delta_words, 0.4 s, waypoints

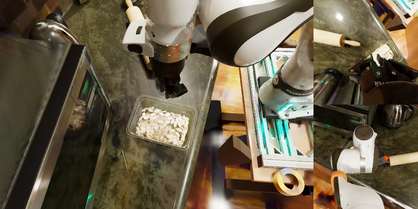R 21 500 299, 1 100 -1, 50 -2 -86, 22. Camera 606, -1 89 46, 100 1 0

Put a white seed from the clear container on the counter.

R left 10 down 1 near 26 tipaway 1 cw 36 open 1
